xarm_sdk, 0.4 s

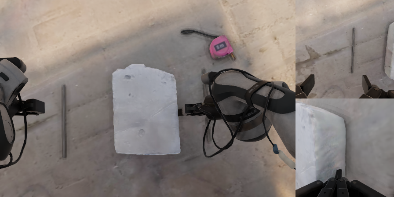R 470 -96 37, 8 67 -73, -8 -73 -68, 0. L 512 327 271, -1 0 -100, -11 -99 0, 89. Camera 351 31 1180, 16 -3 -99, -17 -99 0
right.set_servo_cartesian([470.2, -95.7, 36.7, -137.2, -0.6, -6.5])
right.set_gripper_position(1)
left.set_servo_cartesian([511.8, 327.0, 271.5, 179.9, 0.3, -6.1])
left.set_gripper_position(850)

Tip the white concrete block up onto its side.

right.set_servo_cartesian([473.2, -65.0, 75.3, -140.1, 0.3, -6.6])
right.set_gripper_position(0)
left.set_servo_cartesian([511.5, 326.8, 271.5, 179.8, 0.3, -6.1])
left.set_gripper_position(849)
